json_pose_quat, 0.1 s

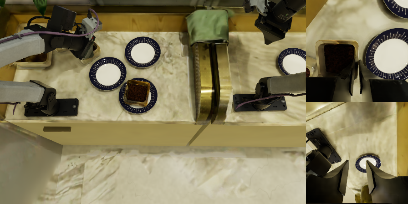R 177 -387 190, 8 22 -97, 93 -37 -1, 39. L 214 257 52, 38 -45 -81, -75 -66 1, 9. Camera -287 16 830, 35 -1 -94, -2 -100 0
{"right": {"position": [0.177, -0.387, 0.190], "rotation": [0.069, -0.824, -0.555, -0.094], "gripper": 0.039}, "left": {"position": [0.214, 0.257, 0.052], "rotation": [0.134, 0.867, -0.388, 0.282], "gripper": 0.009}}

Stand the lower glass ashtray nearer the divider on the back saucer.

{"right": {"position": [0.177, -0.386, 0.190], "gripper": 0.040}, "left": {"position": [0.218, 0.256, 0.087], "rotation": [0.134, 0.864, -0.380, 0.302], "gripper": 0.000}}
